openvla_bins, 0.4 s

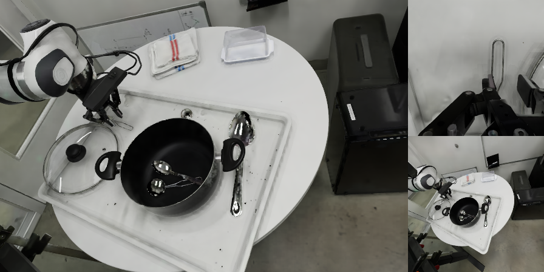R -286 -55 848, 27 55 79, -50 78 -37, 33. Camera 615, -27 -54 -79

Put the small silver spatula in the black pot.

128 129 129 128 128 128 97
